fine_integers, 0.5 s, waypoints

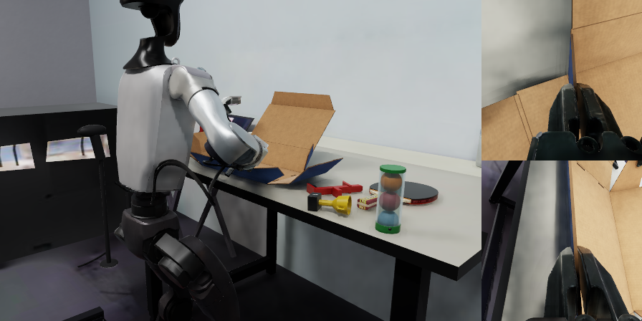R 194 -59 44, 39 80 -46, 73 3 68, 3. L 365 186 87, 43 -29 -86, -23 -95 20, 2. Camera -491 -902 317, 62 75 -23, 77 -64 0
19386,-5920,4438,-14083,-21666,-15598,323,36498,18554,8748,27906,-2613,6852,232

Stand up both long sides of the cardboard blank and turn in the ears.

20616,-5411,5266,-15538,-19798,-11835,0,35597,18456,8670,27724,-2829,8153,0
